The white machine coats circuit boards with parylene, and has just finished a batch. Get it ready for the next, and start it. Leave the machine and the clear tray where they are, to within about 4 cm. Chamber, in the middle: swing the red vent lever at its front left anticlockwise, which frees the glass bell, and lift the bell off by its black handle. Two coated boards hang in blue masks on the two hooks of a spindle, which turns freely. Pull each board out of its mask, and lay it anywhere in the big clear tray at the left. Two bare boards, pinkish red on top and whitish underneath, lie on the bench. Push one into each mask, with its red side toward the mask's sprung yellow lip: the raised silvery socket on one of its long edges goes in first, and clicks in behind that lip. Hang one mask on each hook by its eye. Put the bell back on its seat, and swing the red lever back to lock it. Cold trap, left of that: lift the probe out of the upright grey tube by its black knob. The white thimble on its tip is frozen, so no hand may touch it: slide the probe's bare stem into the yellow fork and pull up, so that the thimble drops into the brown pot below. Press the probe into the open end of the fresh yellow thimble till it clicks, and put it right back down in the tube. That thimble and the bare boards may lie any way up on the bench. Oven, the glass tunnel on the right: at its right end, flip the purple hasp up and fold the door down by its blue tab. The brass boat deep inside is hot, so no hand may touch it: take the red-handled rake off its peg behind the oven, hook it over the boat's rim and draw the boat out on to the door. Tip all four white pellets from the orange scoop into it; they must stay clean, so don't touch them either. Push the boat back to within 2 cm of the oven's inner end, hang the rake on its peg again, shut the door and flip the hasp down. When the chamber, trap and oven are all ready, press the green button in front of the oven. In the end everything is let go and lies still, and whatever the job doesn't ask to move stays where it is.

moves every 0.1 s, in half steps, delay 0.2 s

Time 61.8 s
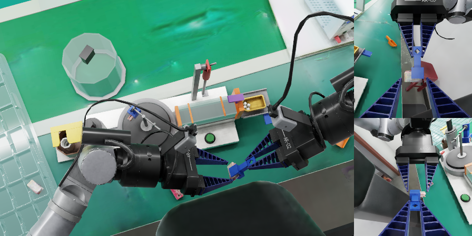C577 R531727281419544462486549586019e617691252 L524733277597526501515449415048e425710221

L497504495
L497506495
L478502495
L459498496
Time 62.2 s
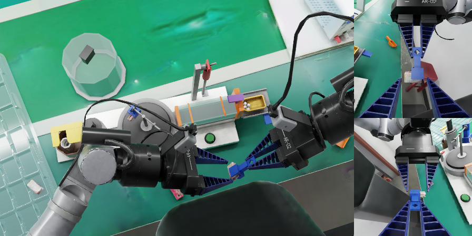C577 R531727281419544462486549586019e617691252 L524733277597526501515449415049e424709221

L419504492497494510500
L388512484493486517500
R491480503502504492490 L372520482485478521500
R479460508503506484490 L371522477485476521500
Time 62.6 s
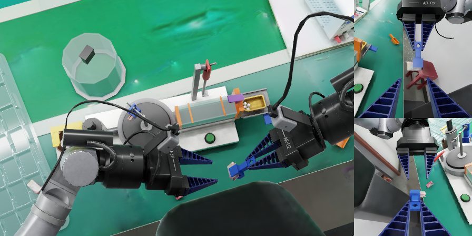C577 R531727281419544462486549586019e617690253 L512732277596529504520448417049e418706217

R456422520509510469490e506462562 L371524477485476521500e451454422
R437394529513516458490e494434613 L369524477483474522500e460452425
R421390540518516453490 L369524478485474521500
R413404546520520448490 L369524478485474521500
